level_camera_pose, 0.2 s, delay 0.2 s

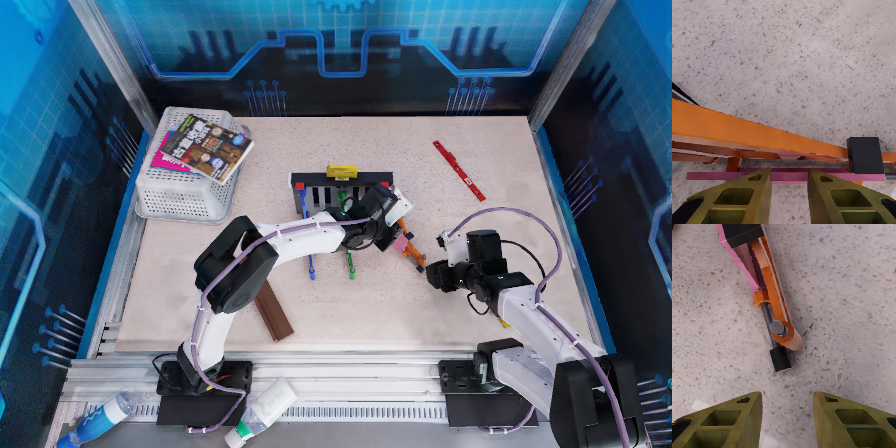R 227 903 385, -38 78 49, 91 20 37, 24. L 127 881 489, 52 74 43, 63 0 -78, 17. Camera 970, -1 87 49, 100 1 0
R557726346462578549591520537024 L532720372552574543563500422017

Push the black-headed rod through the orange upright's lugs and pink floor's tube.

R559726342493571570594529480000 L532720372553573543562501422002
